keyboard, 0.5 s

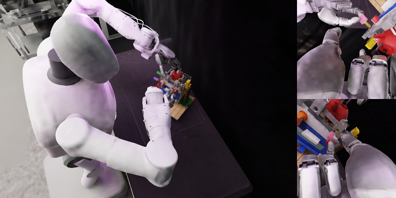R 120 856 641, 31 13 94, 6 -99 12, 5, tips -43 -87 190, -43 -99 191, -27 -77 96, -7 -80 91, 11 -88 81. L 105 775 693, 15 77 -62, 85 22 48, 67, tips -57 57 196, -57 136 197, -27 77 97, -6 80 92, 12 87 83. Camera 1063, -1 83 56, 100 1 0

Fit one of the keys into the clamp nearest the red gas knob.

R> a2 s1 x5 L> z3
